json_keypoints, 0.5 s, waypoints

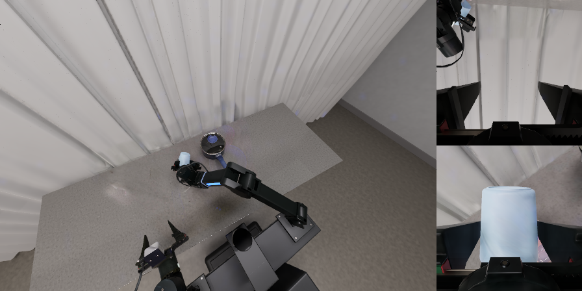R 555 52 94, 89 -4 -45, -29 -81 -51, 70. L 246 251 281, 99 0 -15, -1 100 -3, 85. Camera 127 69 884, 44 -27 -85, -52 -85 0
{"right": {"points": [447.5, 56.8, 147.3, 567.9, 88.3, 116.7, 541.6, 15.8, 70.5]}, "left": {"points": [127.4, 250.4, 299.3, 245.6, 303.4, 279.9, 246.5, 198.4, 282.8]}}

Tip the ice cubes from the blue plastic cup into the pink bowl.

{"right": {"points": [438.3, 36.4, 200.8, 554.3, 60.3, 156.8, 520.7, 6.1, 110.0]}, "left": {"points": [127.4, 250.4, 299.3, 245.7, 303.3, 280.0, 246.5, 198.4, 282.8]}}
